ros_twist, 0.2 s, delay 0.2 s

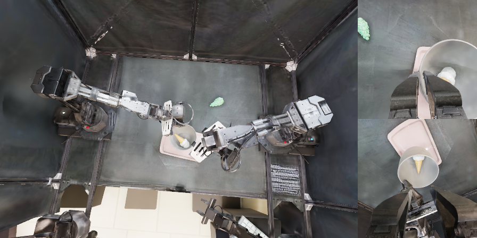R -121 -50 295, 11 16 -98, -80 60 1, 24. L -18 15 161, -3 -73 -69, -100 -5 9, 5. Camera -266 21 1058, 29 2 -96, 8 -100 1

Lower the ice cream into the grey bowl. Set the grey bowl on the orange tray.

right_twist: {linear: {x: 0.000, y: 0.000, z: 0.000}, angular: {x: 0.00, y: 0.00, z: 0.00}}
right_gripper: {position: 0.025}
left_twist: {linear: {x: 0.001, y: 0.002, z: -0.049}, angular: {x: 0.00, y: 0.00, z: 0.00}}
left_gripper: {position: 0.000}
